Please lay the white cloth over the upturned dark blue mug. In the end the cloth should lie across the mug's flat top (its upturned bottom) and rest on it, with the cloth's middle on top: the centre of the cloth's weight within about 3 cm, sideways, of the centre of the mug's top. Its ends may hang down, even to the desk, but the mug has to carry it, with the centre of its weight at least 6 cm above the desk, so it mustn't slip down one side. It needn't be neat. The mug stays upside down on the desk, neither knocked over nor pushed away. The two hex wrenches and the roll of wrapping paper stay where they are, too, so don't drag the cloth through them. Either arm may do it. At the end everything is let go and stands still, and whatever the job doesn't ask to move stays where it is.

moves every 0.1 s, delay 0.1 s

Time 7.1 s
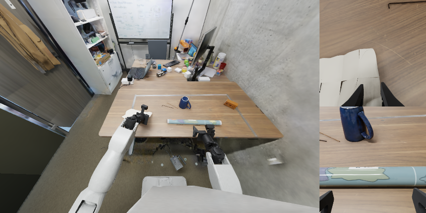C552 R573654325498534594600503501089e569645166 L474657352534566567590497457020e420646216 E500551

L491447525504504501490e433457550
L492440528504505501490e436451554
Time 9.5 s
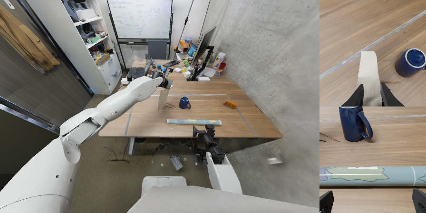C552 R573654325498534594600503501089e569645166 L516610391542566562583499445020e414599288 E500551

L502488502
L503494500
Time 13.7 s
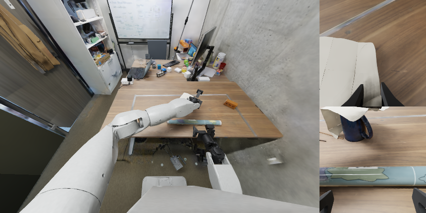C552 R573654325498534594600503501089e569645166 L577648381542564564583500445020e457606296 E500551

L500502499
L500502499
hold
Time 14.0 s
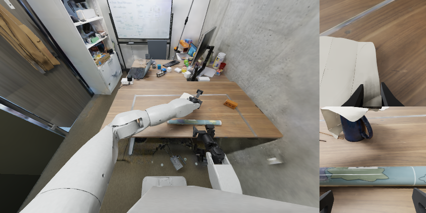C552 R573654325498534594600503501089e569645166 L577648380542565564583500445020e457606296 E500551

hold
hold
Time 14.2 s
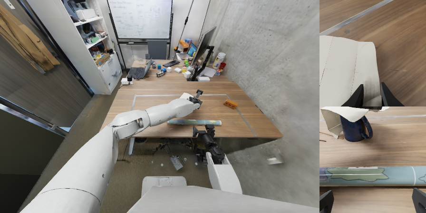C552 R573654325498534594600503501089e569645166 L577649380542565563583500445020e457606296 E500551

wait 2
L500500500500500500540
L501499500500500500540
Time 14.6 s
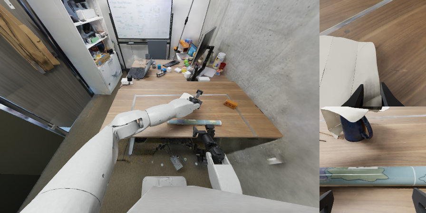C552 R573654325498534594600503501089e569645166 L577649380542565563583500445024e457606296 E500551

L500489500500500500535
L499480499500500500515
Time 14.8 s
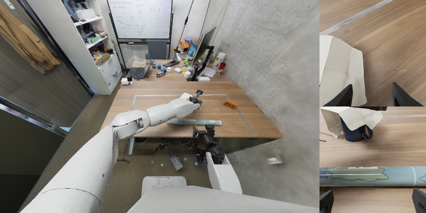C552 R573654325498534594600503501089e569645166 L577648380542565563583500445057e457606296 E500551

L494468497
L492459494
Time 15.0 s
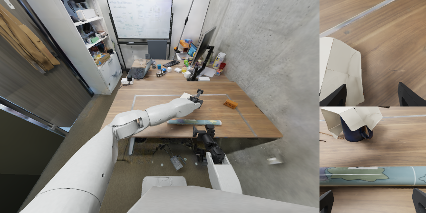C552 R573654325498534594600503501089e569645166 L578643379543565563583499444059e457605297 E500551

L483458493
L476462494
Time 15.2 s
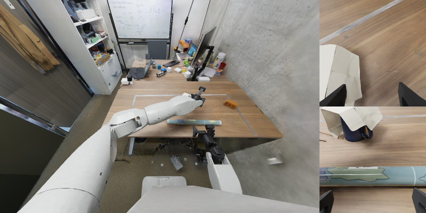C552 R573654325498534594600503501089e569645166 L576635377544564563583499444059e453604297 E500551

L469467493502500500500e468498498
L465470493e464499496
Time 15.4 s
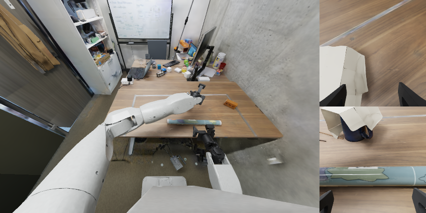C552 R573654325498534594600503501089e569645166 L571628375544564563583499444059e448603297 E500551

L462473493502500499500
L460477493
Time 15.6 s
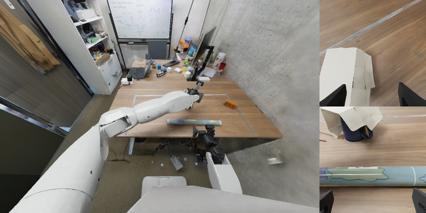C552 R573654325498534594600503501089e569645166 L565621374545562565583499444059e441602297 E500551

L474486496
L488494499
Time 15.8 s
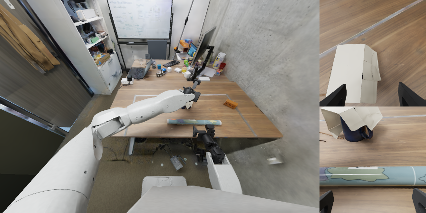C552 R573654325498534594600503501089e569645166 L558618373545562565583499444059e436602296 E500551

L497500500
L502501498
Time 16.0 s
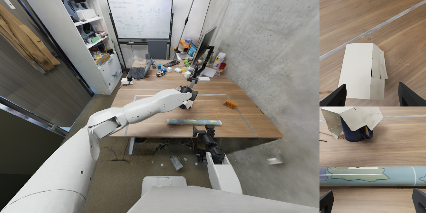C552 R573654325498534594600503501089e569645166 L556618374543562565583500445059e434602296 E500551

hold
hold
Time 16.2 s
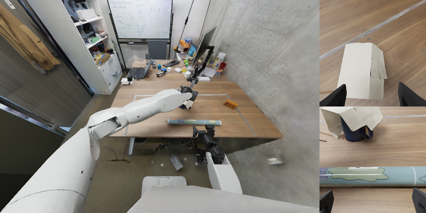C552 R573654325498534594600503501089e569645166 L557618374544562565583500445059e435602296 E500551

hold
hold
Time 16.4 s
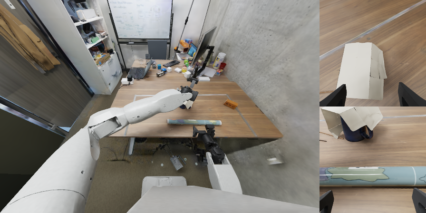C552 R573654325498534594600503501089e569645166 L557618374544562565583500445059e435602296 E500551

hold
hold
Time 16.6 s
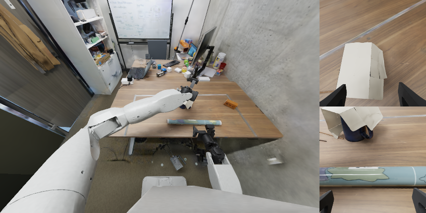C552 R573654325498534594600503501089e569645166 L557618373544562565583500445059e435602296 E500551

hold
hold
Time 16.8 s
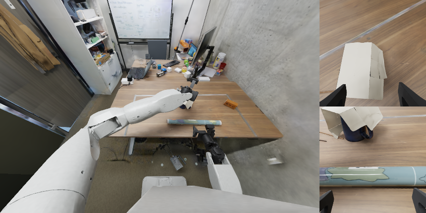C552 R573654325498534594600503501089e569645166 L557618373544562565583500445059e435602296 E500551

hold
hold
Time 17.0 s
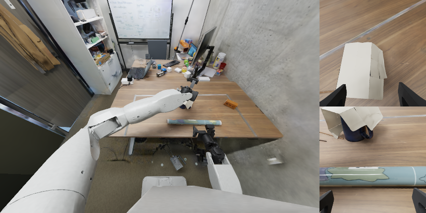C552 R573654325498534594600503501089e569645166 L557618373544562565583500445059e435602296 E500551

hold
hold
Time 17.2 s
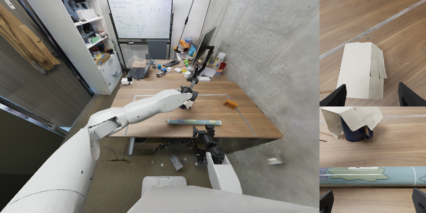C552 R573654325498534594600503501089e569645166 L557618373544562565583500445059e435602296 E500551

hold
hold
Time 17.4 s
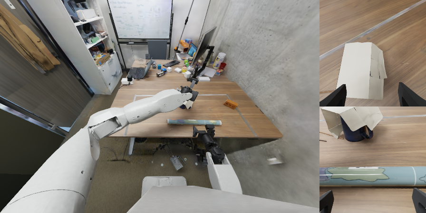C552 R573654325498534594600503501089e569645166 L557618373544562565583500445059e435602296 E500551

done
